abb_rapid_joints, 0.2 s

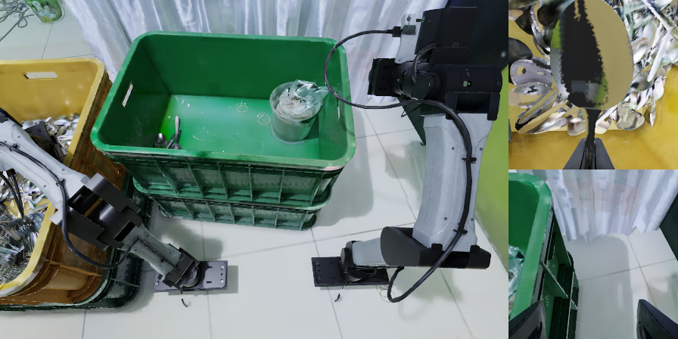R joints -4 81 117 -75 0 0, 330 -254 522, 78 -6 -62, -8 -100 0, 59. L joints 55 104 117 -83 17 -60, 263 521 366, 43 10 -90, 83 36 43, 5. Camera -120 33 941, 48 0 -87, -3 -100 -2
T_ROB_R: MoveAbsJ [-4.0,81.0,117.5,-74.8,0.3,0.2], vmax, fine, tool0;
T_ROB_R: g_MoveTo 59.1;
T_ROB_L: MoveAbsJ [55.3,104.2,117.2,-83.2,17.3,-60.2], vmax, fine, tool0;
T_ROB_L: g_MoveTo 4.9;

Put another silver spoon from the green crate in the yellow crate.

T_ROB_R: g_MoveTo 59.9;
T_ROB_L: MoveAbsJ [54.6,107.4,110.2,-77.9,16.2,-56.7], vmax, fine, tool0;
T_ROB_L: g_MoveTo 0.0;
